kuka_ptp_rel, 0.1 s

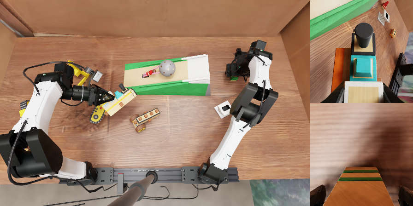R joints -24 147 127 -60 -6 -22, 502 -459 16, 24 0 -97, -3 -100 0, 71. L joints 7 98 74 -70 60 40, 311 145 189, 7 -87 -49, -53 -45 72, 31. Camera 53 -33 850, 33 0 -95, -1 -100 0

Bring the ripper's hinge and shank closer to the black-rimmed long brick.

R: PTP_REL {A1 0.02, A2 -0.13, A3 -0.53, A4 0.25, A5 0.05, A6 -0.01}
R: GRIP(71.9)
L: GRIP(0.0)
